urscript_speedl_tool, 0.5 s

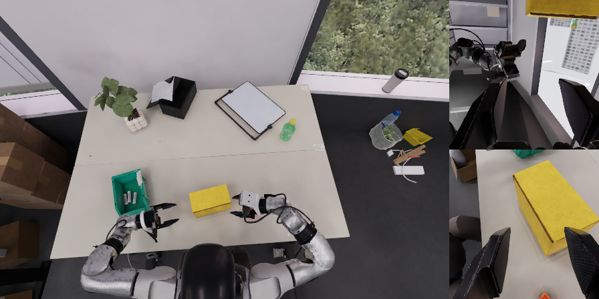R 35 821 170, -82 56 12, 18 5 98, 49. L -178 826 146, 97 0 26, -26 6 96, 48. Camera 1002, 0 90 43, 100 0 0

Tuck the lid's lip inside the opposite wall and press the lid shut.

speedl(in_tool([-0.001, -0.002, -0.006, 0.00, -0.01, 0.00]), a=5) # right
rq_move(102) # right
speedl(in_tool([-0.001, 0.000, 0.000, 0.00, 0.00, 0.00]), a=5) # left
rq_move(104) # left
